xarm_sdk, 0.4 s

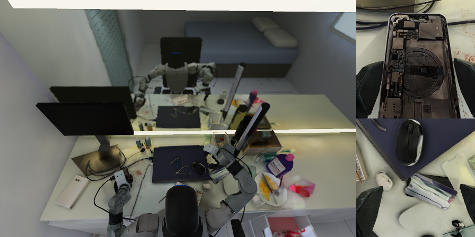R 295 -189 168, 14 21 -97, 82 -57 0, 82. L 256 334 45, 71 31 -63, 40 -92 0, 71. Camera -88 33 995, 65 -3 -76, -3 -100 2
right.set_servo_cartesian([294.9, -189.1, 168.5, -179.8, -14.8, 55.1])
right.set_gripper_position(844)
left.set_servo_cartesian([255.7, 333.7, 45.3, 179.9, -51.0, 23.5])
left.set_gripper_position(738)

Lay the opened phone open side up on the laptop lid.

right.set_servo_cartesian([294.7, -189.3, 168.3, -179.6, -14.7, 55.0])
right.set_gripper_position(848)
left.set_servo_cartesian([258.3, 334.5, 51.1, 179.6, -52.0, 23.9])
left.set_gripper_position(313)
